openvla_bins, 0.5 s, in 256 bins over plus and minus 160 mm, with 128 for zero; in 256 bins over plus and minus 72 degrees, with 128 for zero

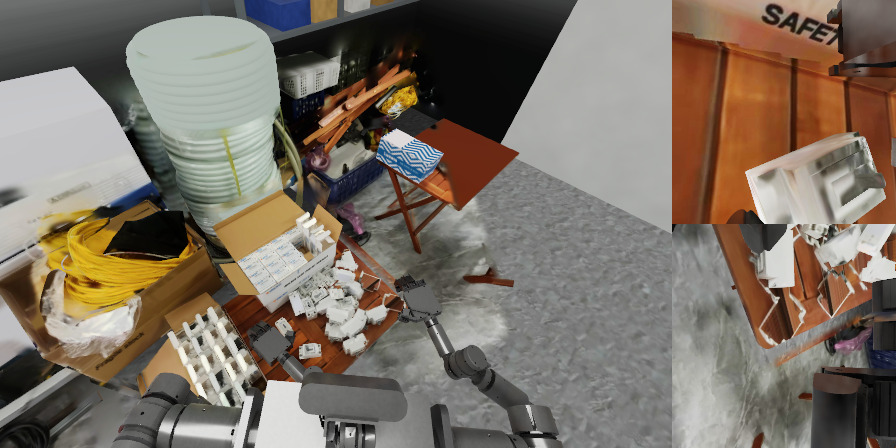R 259 297 1117, -17 46 87, -23 84 -49, 77, tips -59 -50 146, -81 -137 145, -59 -159 143, -6 -90 63. L -255 480 1176, 2 59 81, -96 -22 18, 108, tips -60 56 144, -85 177 130, -65 205 125, -11 105 33. Camera 1254, 3 -64 -77

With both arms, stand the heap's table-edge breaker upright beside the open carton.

128 128 128 128 128 128 164 128 128 128 128 128 128 128 128 128 128 128 128 195 62 108 134 145 154 206 128 131 127 129 126 128 130 124 129 128 128 128
